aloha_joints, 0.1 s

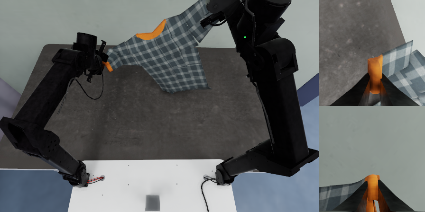R joints 28 85 126 -34 22 -40, 385 -198 594, 99 9 6, 3 -80 60, 12. L joints -12 92 94 -47 -5 -73, 443 210 253, 66 -7 -75, 64 -46 61, 11. Camera -98 -17 832, 49 -2 -87, -1 -100 1
[-0.218, 1.612, 1.645, -0.825, -0.086, -1.272, 0.13, 0.488, 1.478, 2.192, -0.588, 0.378, -0.695, 0.13]

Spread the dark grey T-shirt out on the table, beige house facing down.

[-0.196, 1.539, 1.650, -0.847, -0.069, -1.172, 0.00, 0.429, 1.434, 2.178, -0.639, 0.321, -0.647, 0.00]
